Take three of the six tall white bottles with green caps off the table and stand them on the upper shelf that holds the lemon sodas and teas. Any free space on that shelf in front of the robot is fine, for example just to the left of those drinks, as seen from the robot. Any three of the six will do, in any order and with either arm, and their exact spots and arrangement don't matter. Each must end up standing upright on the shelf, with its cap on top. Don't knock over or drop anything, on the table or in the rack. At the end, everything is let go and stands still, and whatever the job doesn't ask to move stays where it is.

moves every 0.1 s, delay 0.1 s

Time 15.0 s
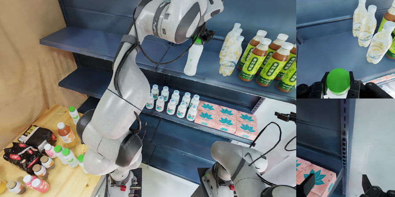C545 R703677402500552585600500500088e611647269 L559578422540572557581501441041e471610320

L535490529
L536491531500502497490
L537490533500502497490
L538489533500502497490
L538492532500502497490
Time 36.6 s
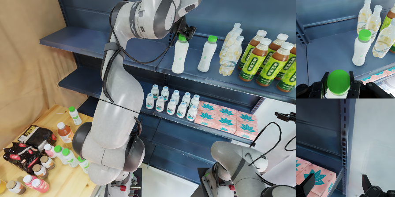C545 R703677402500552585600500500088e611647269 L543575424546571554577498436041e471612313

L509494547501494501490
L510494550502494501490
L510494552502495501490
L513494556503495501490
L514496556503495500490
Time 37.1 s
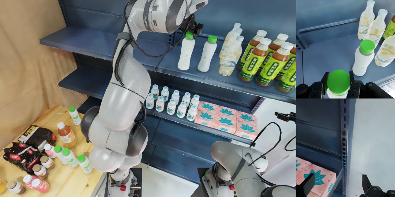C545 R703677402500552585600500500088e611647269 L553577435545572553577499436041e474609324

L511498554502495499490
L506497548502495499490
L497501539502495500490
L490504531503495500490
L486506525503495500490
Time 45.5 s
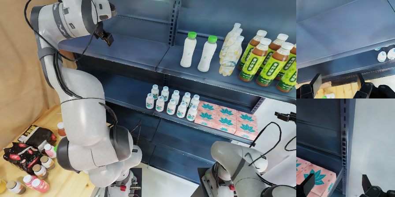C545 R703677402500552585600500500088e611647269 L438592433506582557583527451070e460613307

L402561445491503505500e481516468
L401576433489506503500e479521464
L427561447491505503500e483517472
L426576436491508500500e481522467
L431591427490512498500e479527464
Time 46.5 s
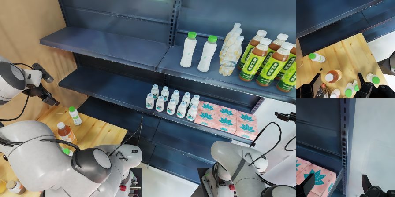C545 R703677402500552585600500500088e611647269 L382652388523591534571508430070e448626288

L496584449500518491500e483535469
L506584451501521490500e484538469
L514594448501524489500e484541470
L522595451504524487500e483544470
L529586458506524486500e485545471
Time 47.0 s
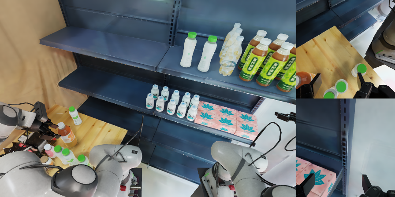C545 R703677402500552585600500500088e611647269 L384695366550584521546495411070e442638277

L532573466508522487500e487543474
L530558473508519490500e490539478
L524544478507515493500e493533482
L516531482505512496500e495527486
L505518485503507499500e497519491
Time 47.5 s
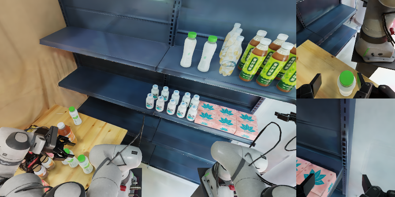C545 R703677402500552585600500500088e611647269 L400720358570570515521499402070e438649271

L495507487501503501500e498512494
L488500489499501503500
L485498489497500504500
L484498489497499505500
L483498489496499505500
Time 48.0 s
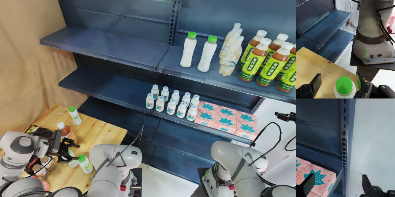C545 R703677402500552585600500500088e611647269 L403723358573567514517502401070e438653269

L483498489497498505500
L485496491497498504500
L489494493498498503500
L493495496
L498497499
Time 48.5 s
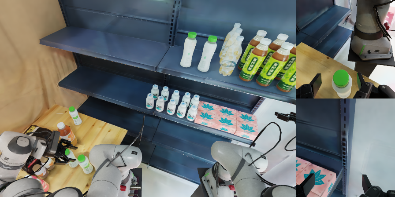C545 R703677402500552585600500500088e611647269 L399722355570571513517501401070e438653269

hold
L502500501
L502501501
L502501501
L502501500
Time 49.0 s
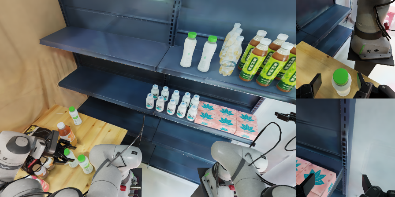C545 R703677402500552585600500500088e611647269 L399722355569571513518500402070e438653269

L502501500
L502501500
L502501500
L502501500
hold
L506511502
L511520503
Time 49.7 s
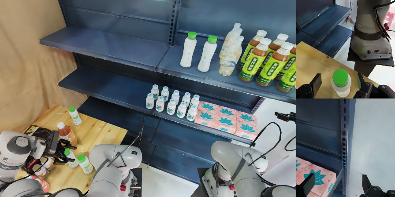C545 R703677402500552585600500500088e611647269 L399722355570571512518500402070e438654268

L516532505
L518541508
L515540508
L512534508
L506524507502498499494
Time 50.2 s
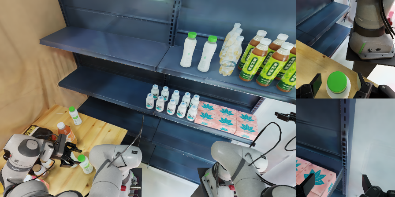C545 R703677402500552585600500500088e611647269 L405734355570571511517499401070e439655267

L502517506502498500494
L499512504501499500494
L498509503
L497507503
L497506504
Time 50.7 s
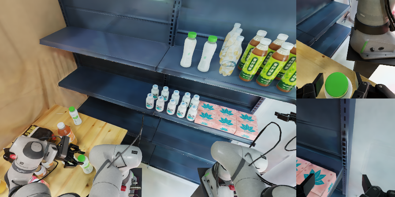C545 R703677402500552585600500500088e611647269 L407737356570571511517499401063e439657266

L497506504
L497506504
L497506504501499500460
L498505503501499500460
L498503502501500500460
L499502501500500500460
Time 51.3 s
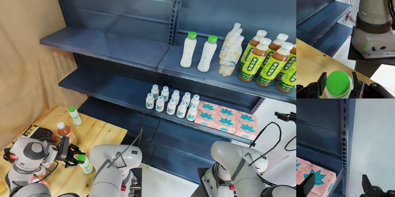C545 R703677402500552585600500500088e611647269 L406738357570571513518500402042e439658266

L499501500500500500460
L499501500500500500460
L499501500500500500460
L499501500500500500460
hold
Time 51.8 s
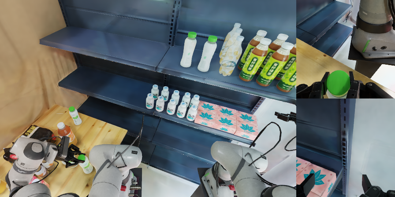C545 R703677402500552585600500500088e611647269 L406738357570571513518500402041e439657266

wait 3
L499493499
L499486499
L499469499
L499453500
L500435499
L502424496
L504432493
L506444492
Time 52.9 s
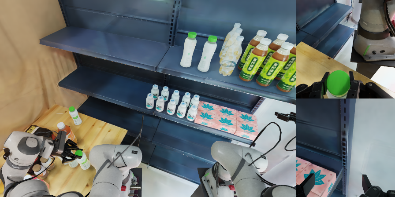C545 R703677402500552585600500500088e611647269 L404725359568572514518502402041e440655267

L507461492498500497490
L508473493499500497490
L509479494499499497490
L509481495499499497490
L509481495499499497490
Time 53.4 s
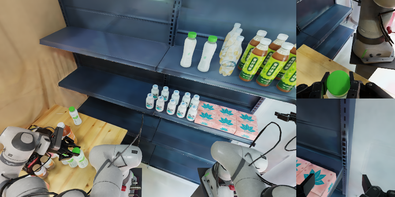C545 R703677402500552585600500500088e611647269 L404718358568572513518501402041e442653268

L509481495499500497490
L507483495
L503489496
L501494498
hold
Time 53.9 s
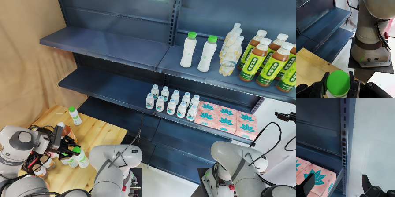C545 R703677402500552585600500500088e611647269 L406713357569571513518500402041e443652268

hold
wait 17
L499490500
L499480500
L500458500
L501439500
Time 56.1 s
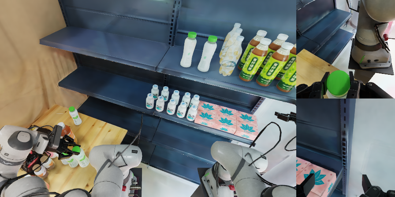C545 R703677402500552585600500500088e611647269 L406711357570570513518501402041e443651268

L506426503499500501490
L510420506499499502490
L519422512498497502490
L526426517498496502490
L535434522498494501490
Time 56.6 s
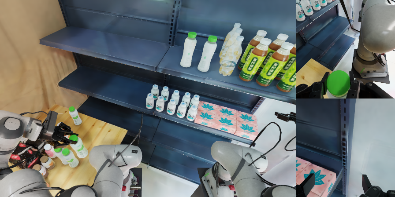C545 R703677402500552585600500500088e611647269 L411681361570570516520502402041e446646270

L542440526498492501490
L546445528498491501490
L547448530498490501490
L547450533498488502490
L547452536499487502490
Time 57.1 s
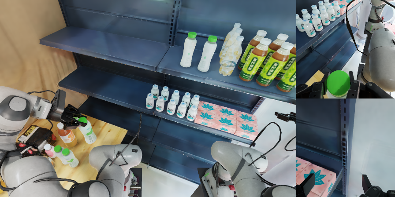C545 R703677402500552585600500500088e611647269 L428657372569569520528500404041e452641273

L547453539499486502490
L546453539499485501490
L545453540499485501490
L544452541499485501490
L542451541500484501490
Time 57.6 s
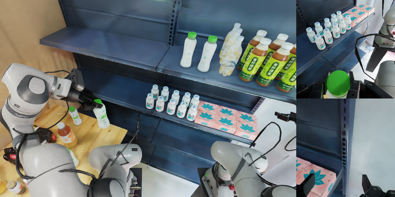C545 R703677402500552585600500500088e611647269 L448638385566570529540500408041e460637275

L541449542500484501490
L540448543500483502490
L539448544499483502490
L539447545499483501490
L539447547499484501490
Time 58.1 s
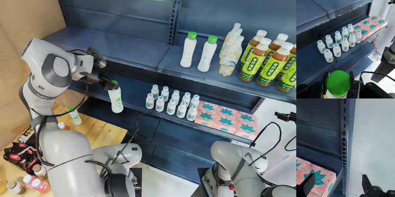C545 R703677402500552585600500500088e611647269 L468618397560570538554500416041e466633279

L538446548500484501490
L537446549500484501490
L536444550500484501490
L536444551500484500490
L536443552500485500490
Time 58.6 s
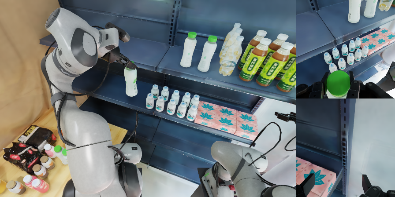C545 R703677402500552585600500500088e611647269 L487598409554570546566500425041e470625288

L536442554500486500490
L536443556500486500490
L537443558500487500490
L532454558501488500490
L526464558501490501490
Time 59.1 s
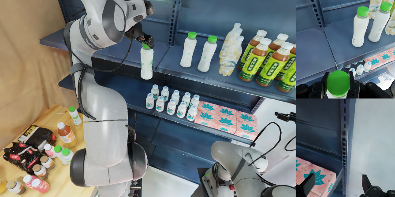C545 R703677402500552585600500500088e611647269 L504581420549571551573499432041e473617300

L521473557501490501490
L509481549501491501490
L509488550502492501490
L509493551502493502490
L513496555502493502490
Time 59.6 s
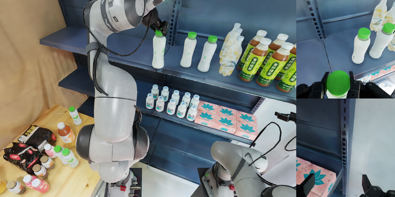C545 R703677402500552585600500500088e611647269 L517574432547571552576498435041e474611314

L509497549502493502490
L510498551503494501490
L510499553503494501490
L513500556503494501490
L506500548503494501490
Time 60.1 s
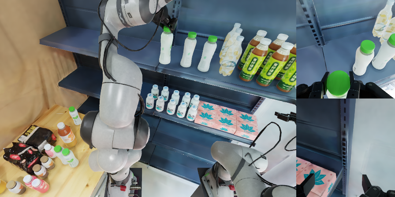C545 R703677402500552585600500500088e611647269 L528575445546572553577498436041e474609325

L506501547503495501490
L503501545503495501490
L501501543503495501490
L497506537503495501490
L491510531503495501490
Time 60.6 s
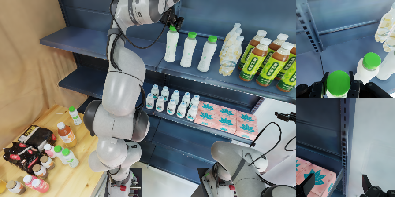C545 R703677402500552585600500500088e611647269 L535578453546572552577497436041e474608332

L487512526503495501490
L485513523504494501490
L486514520504495502490
L486513518504495502490
L486513516504495502490
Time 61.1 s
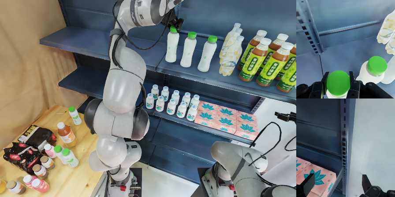C545 R703677402500552585600500500088e611647269 L536581456546572552578497437041e474608333

L486513515504496502490
L486514515504496502490
L486513515504497501490
L485510515504497501490
L485507515504497501490
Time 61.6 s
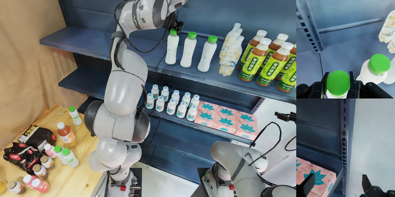C545 R703677402500552585600500500088e611647269 L536584456545572553578497438041e475608331

L484505515504497501490
L484503515504498501490
L484503515504498501490
L485503513504498501490
L489503508503498501490
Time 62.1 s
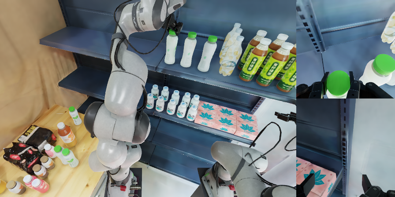C545 R703677402500552585600500500088e611647269 L534584459544571555579498439041e475608329

L494502503
L497502500
L499502499
L499502500
L500502501
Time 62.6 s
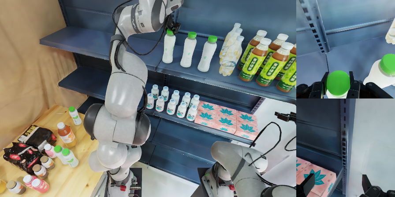C545 R703677402500552585600500500088e611647269 L532584460543570557580500440041e475609328

L501502501
L501502501
L501502500
L501502500
L501502500
L501502500
L501502500
L501502500499501501530
L501502500499501501530
L501502500499501501530
L501501500499500500523
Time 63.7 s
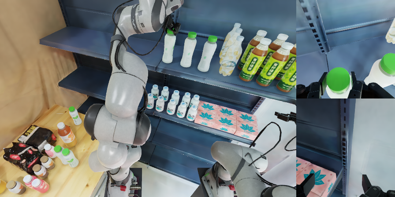C545 R703677402500552585600500500088e611647269 L532585460543570557580500440056e476609328

L500499500499500500515
L500498499500500500505
L500497499
L500497500
L500497500
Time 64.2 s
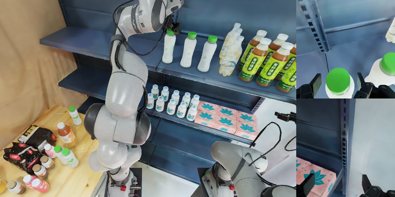C545 R703677402500552585600500500088e611647269 L532585460543570557580500439071e476609329

hold
hold
hold
hold
L495495494
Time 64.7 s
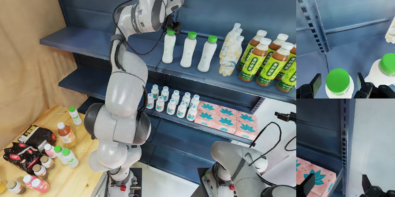C545 R703677402500552585600500500088e611647269 L532585460543570557579500439071e475609329

L490490488
L480478474
L471468463
L466461453
L465457448
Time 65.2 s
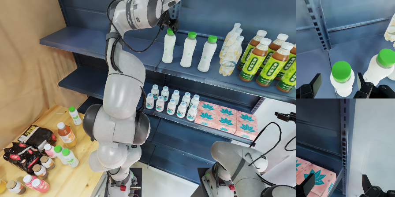C545 R703677402500552585600500500088e611647269 L525578452541571557580501441071e475609327

L474464456
L482473466
L493485480500503498500
L500494490499503498500
L504499496499503497500
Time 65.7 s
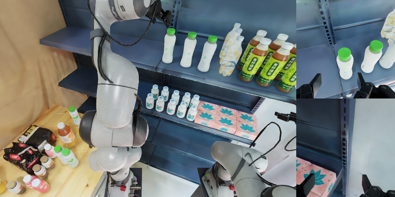C545 R703677402500552585600500500088e611647269 L516568440539571558581502442071e473609324

L505500498499503497500
L505499498500503497500
L505499498500503497500
L504499498
L502499498
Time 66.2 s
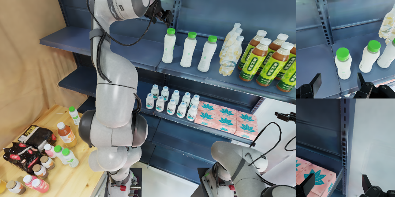C545 R703677402500552585600500500088e611647269 L517567440542571557580500441071e473609324

hold
hold
hold
L500502501
hold
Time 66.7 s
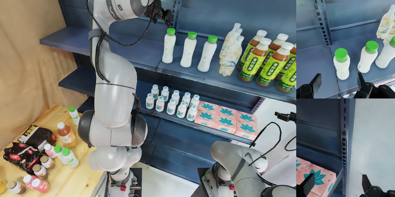C545 R703677402500552585600500500088e611647269 L517567440543570556580500439071e472609324

hold
hold
hold
hold
hold
hold
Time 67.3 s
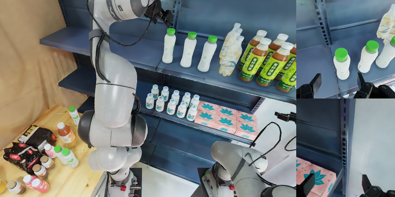C545 R703677402500552585600500500088e611647269 L517567440543570556580500439071e472609324

hold
hold
hold
hold
hold
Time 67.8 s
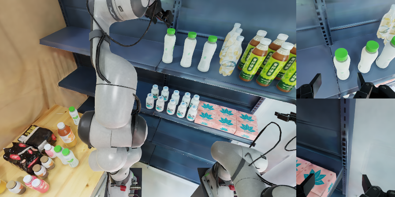C545 R703677402500552585600500500088e611647269 L517568440543570557580500440071e473609324

hold
hold
hold
hold
hold
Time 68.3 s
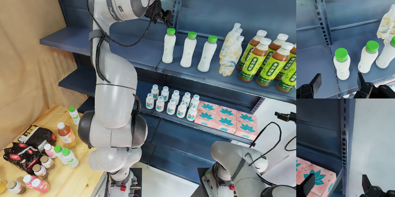C545 R703677402500552585600500500088e611647269 L517568440543570557580500440071e473609324

hold
hold
hold
hold
hold
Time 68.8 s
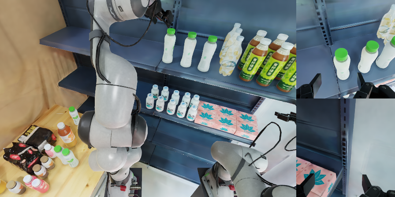C545 R703677402500552585600500500088e611647269 L517568440543570557580500440071e473609324

done
